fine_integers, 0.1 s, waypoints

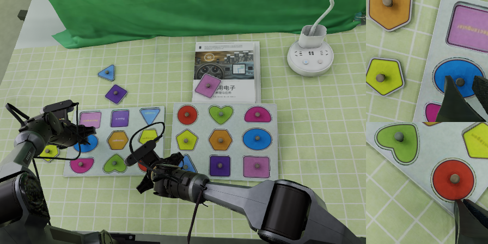R 222 180 19, 34 32 -88, 68 -73 0, 4. L 302 423 40, 24 8 -97, 26 -97 -2, 31. Camera 1 -5 837, 41 13 -90, 6 -99 -12
22153,18037,1883,-26873,-10524,-6648,433,30213,42294,4039,-30424,-3981,-3830,3082

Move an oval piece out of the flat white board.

22039,17814,1415,-26976,-10570,-6508,428,30211,41926,3574,-30506,-3801,-3794,3176
